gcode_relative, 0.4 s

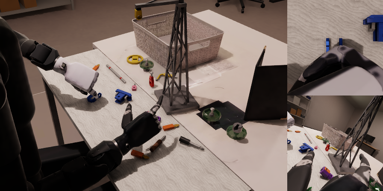R 406 -112 123, 55 83 11, 73 -53 43, 93, tips 6 68 173, 6 176 173, -12 101 122, -23 102 121, -37 101 123. L 316 135 26, 20 10 -98, 48 -88 1, 42, tips 29 103 164, 31 168 168, 30 111 106, 50 114 101, 65 118 97. Camera 47 -779 683, 39 72 -58, 88 -48 -1

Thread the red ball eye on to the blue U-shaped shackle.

T2 G91 G1 X1.0 Y-0.7 Z-10.0 A-0.6 B0.3 C-0.5 S48.0
